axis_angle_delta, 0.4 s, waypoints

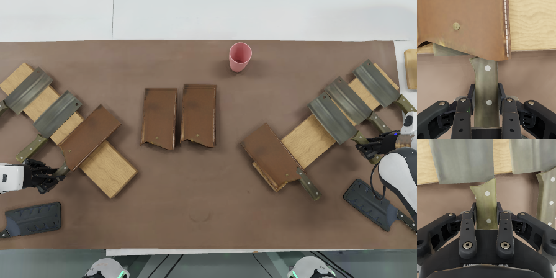R 507 -543 74, 12 7 -99, 52 -85 0, 34. L 411 519 59, 1 -28 -96, -70 -68 20, 32. Camera 436 -8 860, 12 0 -99, -1 -100 0

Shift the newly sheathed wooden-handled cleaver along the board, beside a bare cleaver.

right position: 0.0 0.0 0.0; rotation: -0.79 0.60 -0.14 0.1; gripper: 0.0
left position: -0.2 -1.0 -1.2; rotation: 0.69 -0.71 -0.14 10.4; gripper: 0.0
